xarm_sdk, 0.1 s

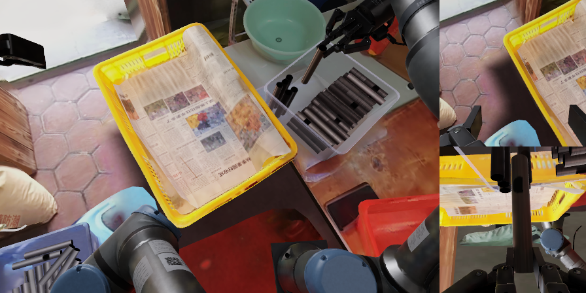R 536 -312 263, -37 79 -49, -90 -43 1, 21. L 367 309 425, 48 2 -87, 0 -100 -2, 88. Camera 69 4 760, 38 -5 -92, -6 -100 3
right.set_servo_cartesian([536.3, -311.6, 263.1, 179.4, 60.5, -65.2])
right.set_gripper_position(204)
left.set_servo_cartesian([367.5, 309.4, 425.3, -178.4, -28.9, -0.7])
left.set_gripper_position(850)

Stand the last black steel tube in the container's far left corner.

right.set_servo_cartesian([531.9, -305.3, 213.6, 179.4, 60.8, -53.9])
right.set_gripper_position(4)
